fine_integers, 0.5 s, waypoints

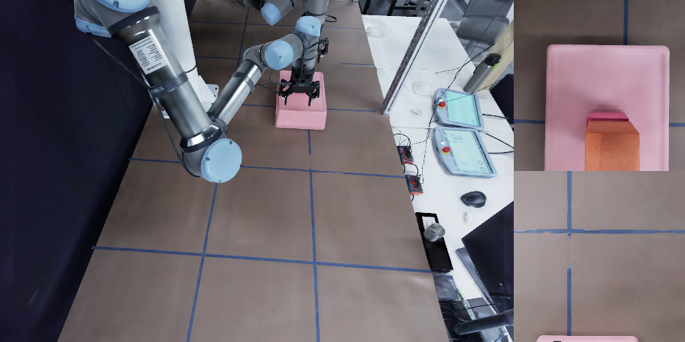R 513 -266 252, 0 0 -100, -100 1 0, 87. L 560 -5 266, -1 0 -100, 100 1 -1, 88. Camera 412 -1133 1017, -4 58 -82, 100 7 0
51318,-26638,25233,22075,-22353,-10,8689,56032,-458,26624,-22009,-22302,51,8760

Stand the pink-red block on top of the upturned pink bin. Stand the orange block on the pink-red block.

51299,-26643,25171,22107,-22328,-10,8738,56133,-586,28210,-22178,-22222,72,8723
